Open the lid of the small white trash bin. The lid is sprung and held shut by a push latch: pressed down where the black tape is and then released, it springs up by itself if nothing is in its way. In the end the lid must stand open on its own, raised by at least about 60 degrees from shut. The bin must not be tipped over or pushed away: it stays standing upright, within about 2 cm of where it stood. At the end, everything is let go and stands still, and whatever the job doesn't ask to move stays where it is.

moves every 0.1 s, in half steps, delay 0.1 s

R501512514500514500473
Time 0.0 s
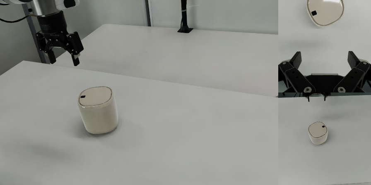C533 R425608460501600497591498458090e377554353

R505524526500526500473
R509546547502550500460
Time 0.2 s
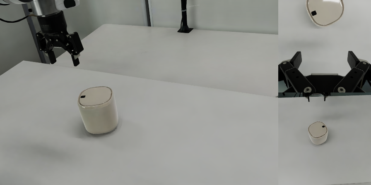C533 R426609460500600497589498454074e377555354

R511562565502566500462
R512576573502576498460
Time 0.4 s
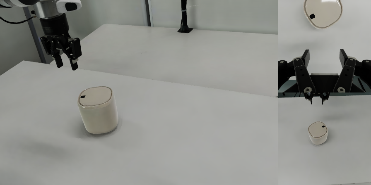C533 R427613463500600497581499441049e378556356

R512582575502580498460
R512584571502582498464
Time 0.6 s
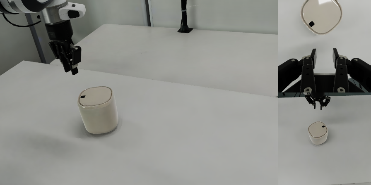C533 R427620468499600498568499426022e380557360

R515586565502584498477
R516588553502584496490
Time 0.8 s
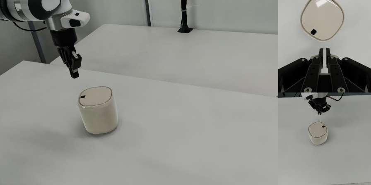C533 R427627473498600498551499414000e381559363

R515590545502586496500
R509582531502576496500
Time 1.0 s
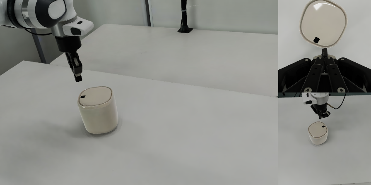C533 R429634477498600499531500405000e383561366

R506574517500566496500
R503554508500550496500
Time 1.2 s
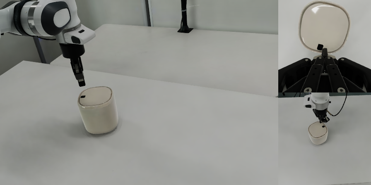C533 R429640479498600500514500401000e383562368

R502536502500538496500
R502518500500522496500
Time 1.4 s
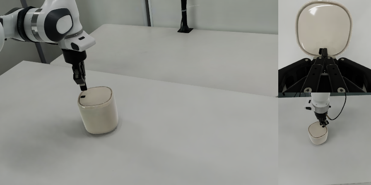C533 R429644479498600499504499400000e383563369

R502506498502514496500
R504500498502508496500
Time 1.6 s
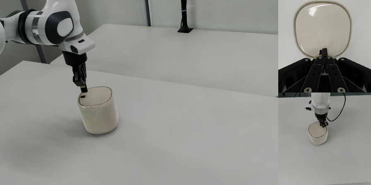C533 R429645479499600500500500400000e383563369

R502500498
R502498496
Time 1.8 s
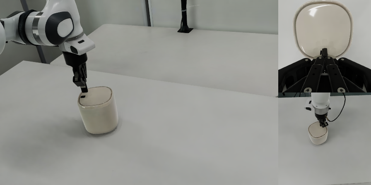C533 R429645480499600500499500400000e383563369

R499498494
R499498494
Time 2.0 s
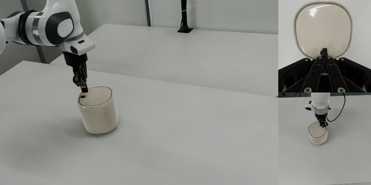C533 R429645480499600500499500400000e383563369

R499498494
R499496494
R499496494
R499496494
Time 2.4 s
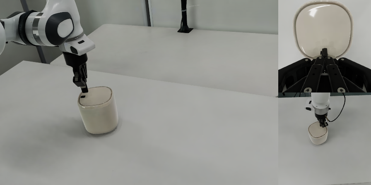C533 R429646480499600500499500400000e383563369

R501496494
R501496494
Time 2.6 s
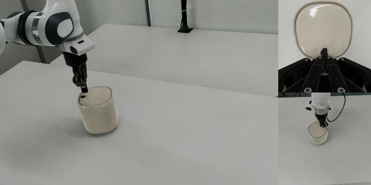C533 R429646480499600500498500400000e383563369

R501496494
R499496494
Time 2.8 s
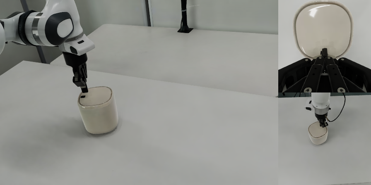C533 R430645480500600500498500400000e383563369

R499496494
R500498496
R500498496
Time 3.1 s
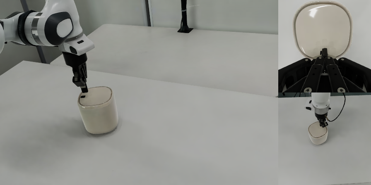C533 R429645479500600500498500400000e383563369

hold
hold
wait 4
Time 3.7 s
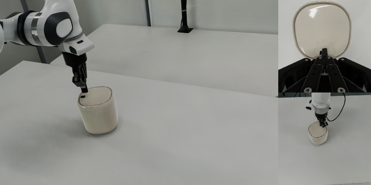C533 R429645479500600500498500400000e383562369

hold
hold
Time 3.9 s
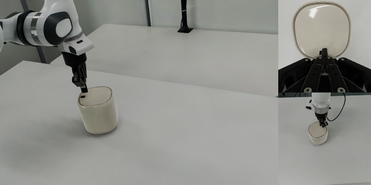C533 R429645479500600500498500400000e383562368

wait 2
R500506502
R500512502
R500512502
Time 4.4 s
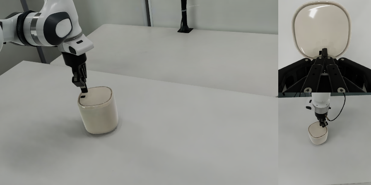C533 R429645479500600500498500400000e383562368

R500516504
R500518504
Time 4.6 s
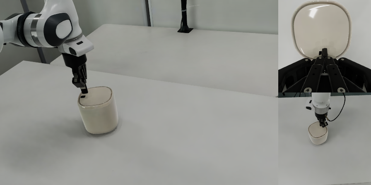C533 R429646479500600500498500400000e383562368

R500516504
R503518506
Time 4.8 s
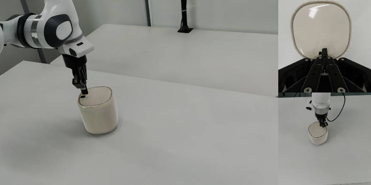C533 R429647479500600500498500400000e383562368

R503520506
R503518506
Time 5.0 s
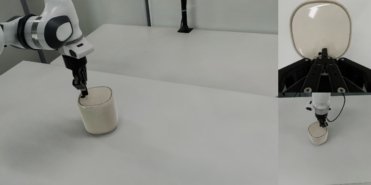C533 R429648479500600500498500400000e383562368

R503520506
R503522508
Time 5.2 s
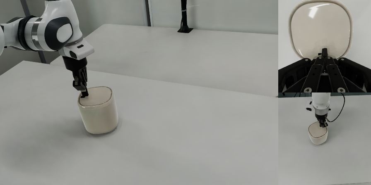C533 R429649479500600500498500400000e383562368

R503522508
R503524508
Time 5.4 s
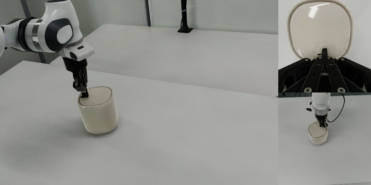C533 R429650478500600500498500400000e383562368

R503526508
R503526508
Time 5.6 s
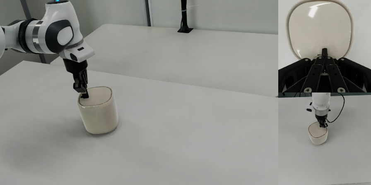C533 R429651478501600500498500400000e383562368

R503530508
R503534508
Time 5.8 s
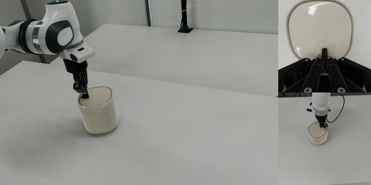C533 R429651479501600501498501400000e383562368

R500500500
hold
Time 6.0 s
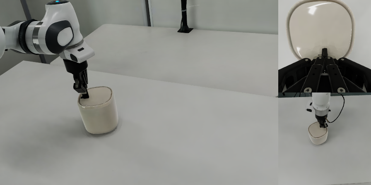C533 R429651479501600501498501400000e383562368

hold
hold
R498478500
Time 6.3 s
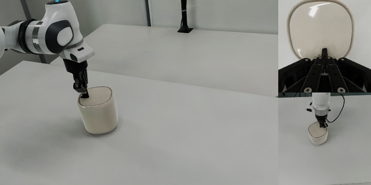C533 R429651479501600501498501400000e383562368

R498454500
R480422500
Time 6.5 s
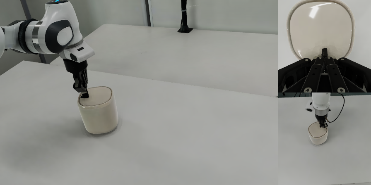C533 R429650479501600501498501400000e382562368

R462400500
R440390502500500500527
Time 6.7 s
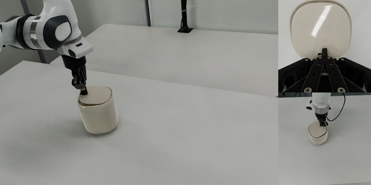C533 R428644479501600501498501400000e381561367

R424386502500500500527
R430406501500500500540
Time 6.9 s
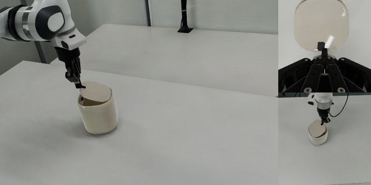C533 R423635479501600502498502400013e379560365

R442424500498500502540
R468454501498500502540
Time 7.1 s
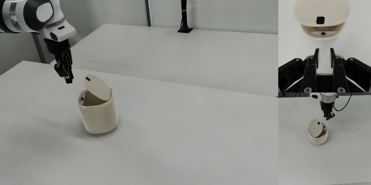C533 R417629479502600502498502400037e377558363

R488478501496500502540
R498492504496500502540
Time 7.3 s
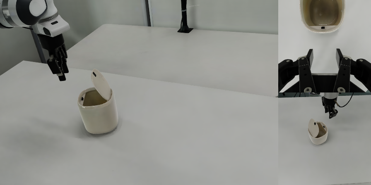C533 R415626478501600502498502400061e377558362

R498496504496500502529
R501496506498500502517
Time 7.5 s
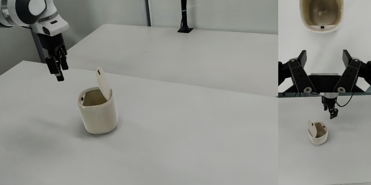C533 R415626478501600502498502400085e377558362

R501496508498500502505
R501496508
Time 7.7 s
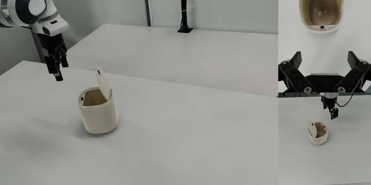C533 R415626478501600502497502400089e377558362

R501496508
R501496508
R501496508
R501496508
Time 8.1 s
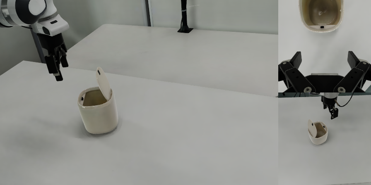C533 R415626478501600502497502400089e377558362

R501498508
R501500506
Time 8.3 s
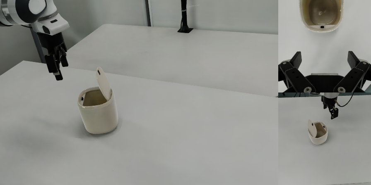C533 R415625479501600501497501400089e377558363

hold
hold
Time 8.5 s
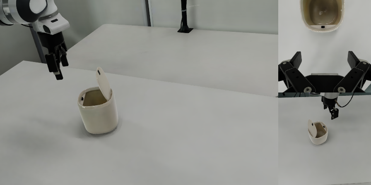C533 R416626479501600501497501400089e377559364

hold
hold
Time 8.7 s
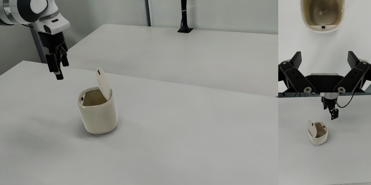C533 R416626479501600501497501400089e378559364

hold
hold
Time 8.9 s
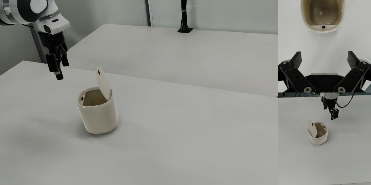C533 R416626479501600501497501400089e378559364

hold
hold
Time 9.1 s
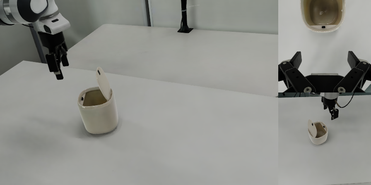C533 R416626479501600501497501400089e378559364

hold
hold
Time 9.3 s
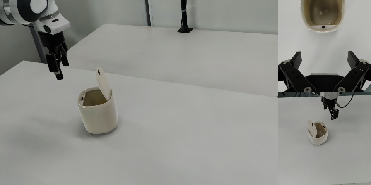C533 R416626479501600501497501400089e378559364

hold
hold
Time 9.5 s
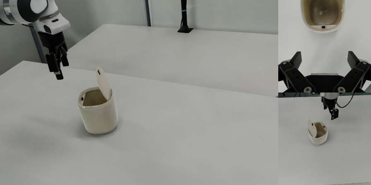C533 R416626479501600501497501400089e378559364

hold
hold
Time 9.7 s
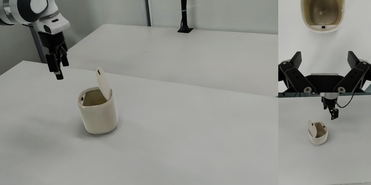C533 R416626479501600501497501400089e378559364

hold
hold
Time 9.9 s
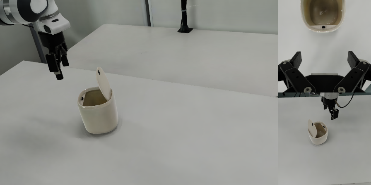C533 R416626479501600501497501400089e378559364

done
